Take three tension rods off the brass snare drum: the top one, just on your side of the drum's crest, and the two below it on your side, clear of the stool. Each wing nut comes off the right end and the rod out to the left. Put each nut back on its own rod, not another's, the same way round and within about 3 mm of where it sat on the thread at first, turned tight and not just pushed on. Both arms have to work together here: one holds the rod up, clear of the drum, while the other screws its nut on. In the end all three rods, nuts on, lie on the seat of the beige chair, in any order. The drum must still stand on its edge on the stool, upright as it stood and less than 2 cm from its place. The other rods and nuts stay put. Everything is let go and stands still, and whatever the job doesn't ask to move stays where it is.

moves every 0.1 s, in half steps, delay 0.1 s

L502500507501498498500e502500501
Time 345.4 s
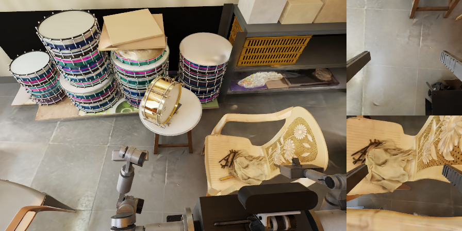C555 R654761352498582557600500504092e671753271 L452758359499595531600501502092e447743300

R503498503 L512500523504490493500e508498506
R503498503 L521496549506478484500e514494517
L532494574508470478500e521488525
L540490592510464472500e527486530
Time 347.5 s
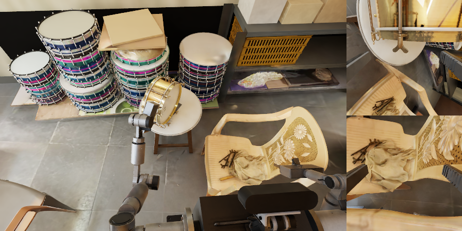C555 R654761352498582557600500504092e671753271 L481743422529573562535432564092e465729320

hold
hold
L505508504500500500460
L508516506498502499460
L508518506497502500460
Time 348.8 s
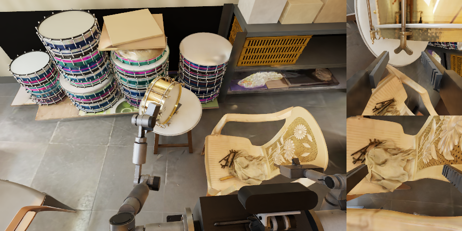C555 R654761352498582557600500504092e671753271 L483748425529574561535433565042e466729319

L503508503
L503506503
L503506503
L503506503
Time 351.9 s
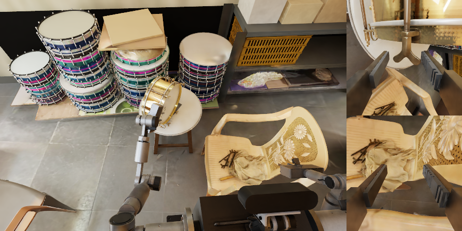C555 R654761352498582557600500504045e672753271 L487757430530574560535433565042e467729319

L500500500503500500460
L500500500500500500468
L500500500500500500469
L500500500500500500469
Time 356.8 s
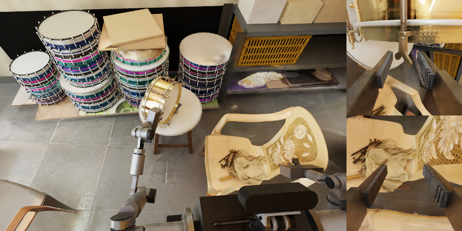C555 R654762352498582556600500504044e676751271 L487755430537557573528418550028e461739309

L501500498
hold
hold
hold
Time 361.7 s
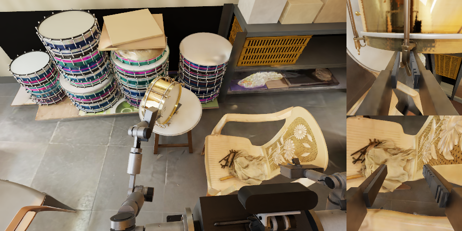C555 R654761352498582556600500504044e680750271 L483755430536558573528419551013e458738309

L500498503500500500487
L499498502500500500492
L500498500500500500492
L500500500507500495492
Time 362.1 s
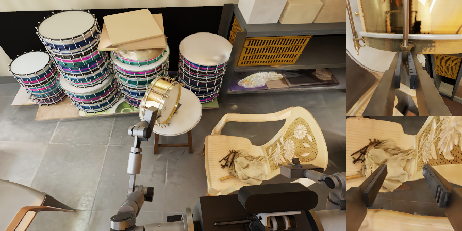C555 R654762352498582556600500504044e680750271 L483754431536558573528419551008e458738309

L503500500512500492492
L503502500519500490492
L501500498524500487492
L501502498526500485492
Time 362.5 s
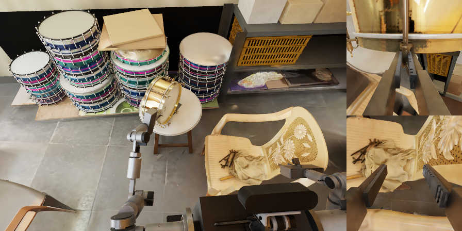C555 R654762352498582556600500504044e680750271 L483754431540547579523412541008e458742304

L501502498526500485492
L501500498527500484492
L501500498525500482492
L501502498519500487492
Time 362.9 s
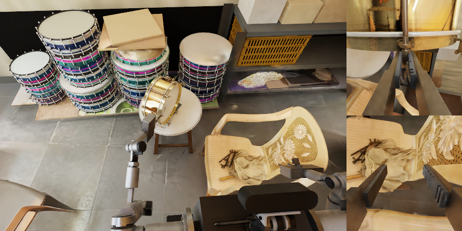C555 R654762352498582556600500504044e680750271 L484753431545523587511403520008e456747294

L500500500512500492492
L500500500505500497492
hold
hold
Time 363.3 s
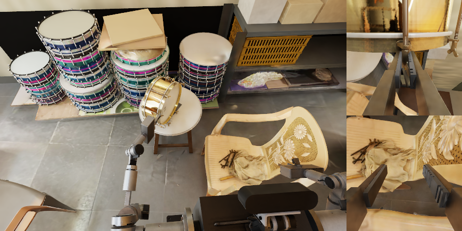C555 R654762352498582556600500504044e680750271 L483754431545517588508401515008e454748292

hold
L504500498
L507500495
L507500495
L508500496
L507500498
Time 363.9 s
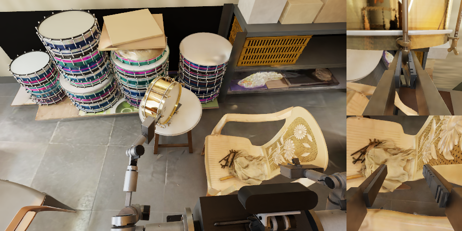C555 R654762352498582556600500504044e680750271 L484754430545517588508401514008e454749291

L505500497
L504500495
L505502497
L504500498
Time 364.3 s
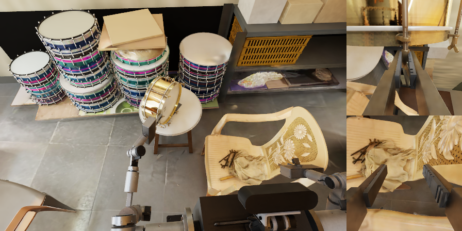C555 R654762352498582556600500504044e680750271 L485754429545517588508401514008e455749290

L504500498
L504500498
L504500498
L504500498
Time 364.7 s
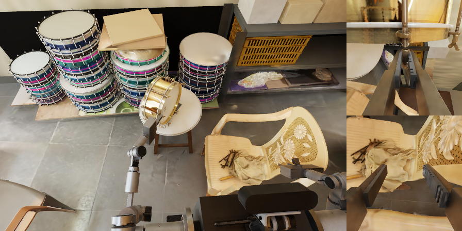C555 R654762352498582556600500504044e680750271 L486754429545517588508401514008e456749290

L505500497
L505500497
L504500498
L503500497
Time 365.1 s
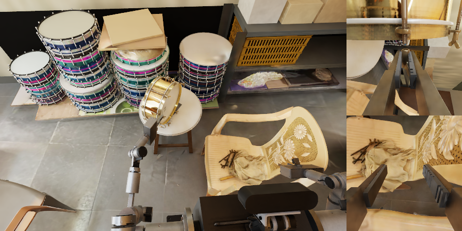C555 R654762352498582556600500504044e680750271 L487754429545517588508401514008e457750289

L503500497
hold
hold
hold
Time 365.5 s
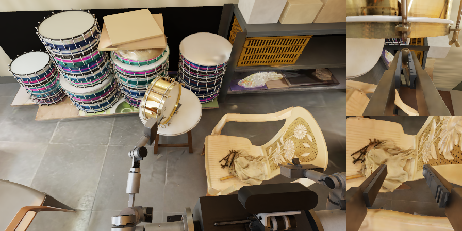C555 R654762352498582556600500504044e680750271 L488753428545517588508401514008e458750289

hold
R490500502500496503500e499500502
R460506513501486508500e493502505
R421510528501474514500e485506511
R381510535502462523500e476508519
R347502538506454534500e469510521
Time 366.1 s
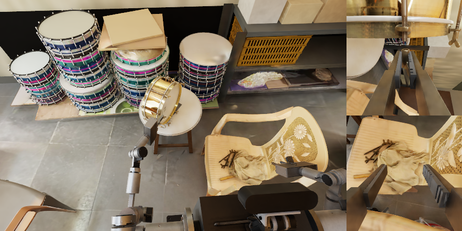C555 R639763357479581555597510522044e677751273 L488753428545517588508401514008e458750289

R323492539508450543500e463512521
R308476534510452550500e461510527
R304456531510456556500e457510532
R311440529511462559500e453508534
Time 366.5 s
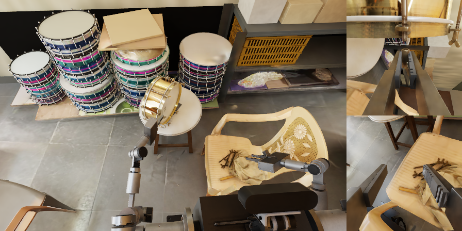C555 R604760364440565546578535552044e670753277 L488753428545517588508401514008e458750289

R327430534511472562500e452506532
R350428541508484562500e454504529
R376436550502494557500e454502529
R401452561497502550500e456500531
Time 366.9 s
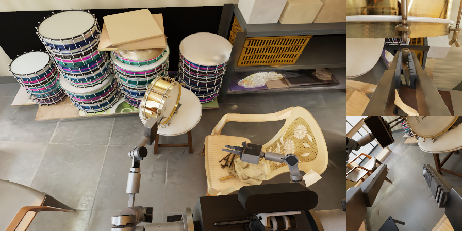C555 R570746372411528537546559566044e661754284 L488753428545517588508401514008e458750289

R423470566494508542500e458498528
R443490567491512532500e464498524
R457506563491516523500e469498521
R470516554491514516500e474498515
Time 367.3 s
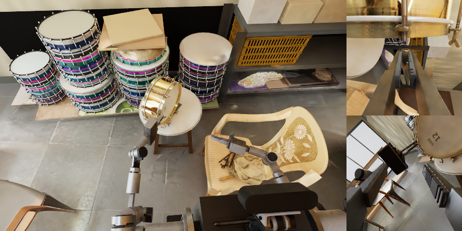C555 R555741386409504542532573561044e652754289 L488754428545517588508401514008e458750289

R480518539492510509500e480498512
R489512522495508506500e489498507
R495506509e497500503
hold
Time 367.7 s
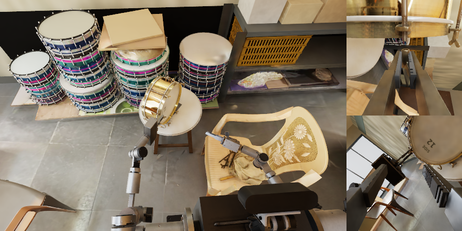C555 R551744393413500549531578555044e649754291 L488754428545517588508401514008e458750289

hold
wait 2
L507502498e503500500
L528508492497504500492e508502499
L553514484492510504492e516502500
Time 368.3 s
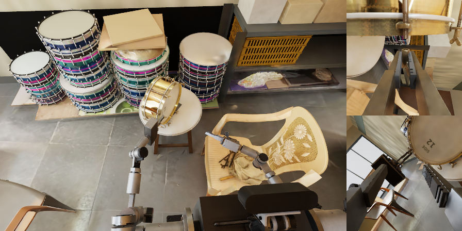C555 R551744393413500549531578555044e649754291 L489754428546517587508401515008e458750289

L576518475489512507492e523502498
L592522465488514508492e528504495
L600522459487514510492e534504494
L603518456487514510492e539504494
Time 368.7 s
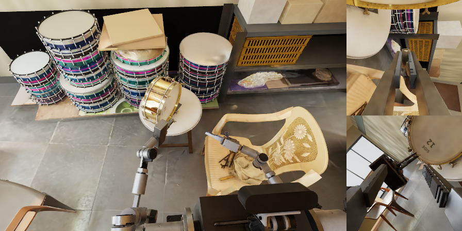C555 R551744393413500549531578555044e649754291 L506758422552526581515404522008e463751289

L601512452487512510492e542502494
L595504452487506512492e546502492
L584494456490502512492e548500493
L572484459491498511492e546498492
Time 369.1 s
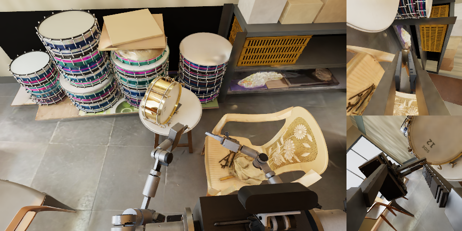C555 R551744393413500549531578555044e649754291 L527760412555539574524408530008e472751287

L558474463494494508492e545496493
L546464471495492506492e545496493
L533460476497488503492e544494495
L524454481499486502492e538494493
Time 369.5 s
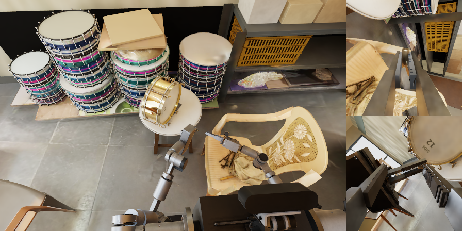C555 R551744393413500549531578555044e649754291 L539754405549545575527411536008e481750286

L516458482500488500492e532494496
L509460486501488498492e525494495
L505472491501490498492e519496496
L501482496e511496499
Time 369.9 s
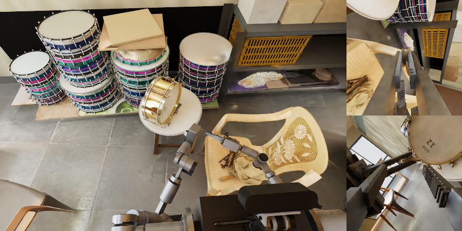C555 R551744393413500549531578555044e649754291 L542745401542545579523411538008e488750285

L500494497e504498501
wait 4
R499498502
R497498503
R497500503
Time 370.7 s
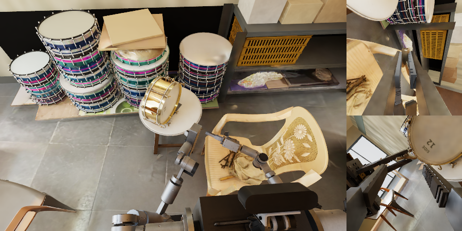C555 R551744393413500549531577555044e649754292 L542744401542544579522410538008e489749284

R497500503
R497498503
R496498505501500498500
R496500505
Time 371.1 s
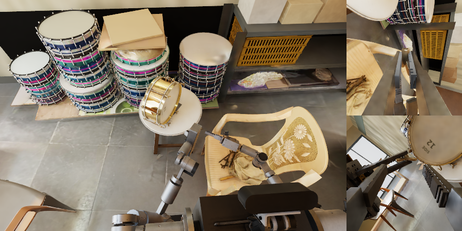C555 R550744394413500549531577555044e648753292 L542744401542544579522410538008e489749284

R496500502
R496500502
R496498505503500500500
R496498505
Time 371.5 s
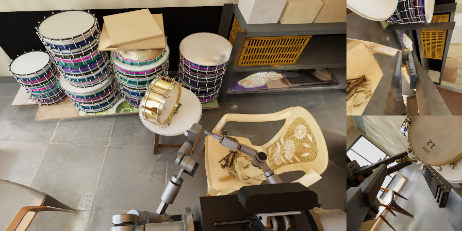C555 R549744394413500549531576556044e648753293 L542744401542544579522410538008e489749284

R497498503
R497500503
R496500505
R496498505
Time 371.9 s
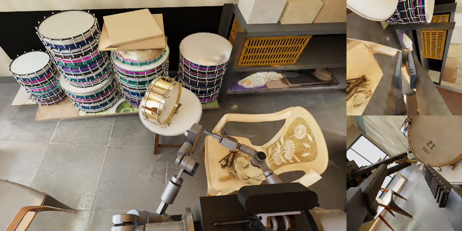C555 R549744395413500549531576557044e647753294 L542744401542544579522410538008e489749284

R497498503
R496500502501500498500
R495500503
R496498505
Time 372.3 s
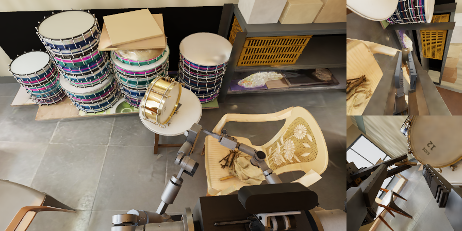C555 R548744396413500549531576557044e647753295 L542744401542544579522410538008e489749284

hold
R499500502
R496500502
R496500502
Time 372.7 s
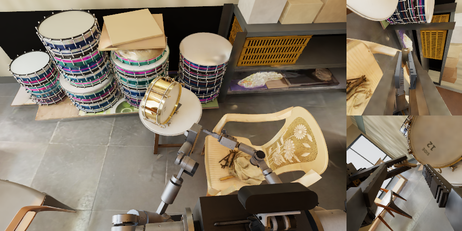C555 R548744396413500549532576557044e646753295 L542744401542544579522410538008e489749284

R495500503
R495500503
R496500502
R496500502
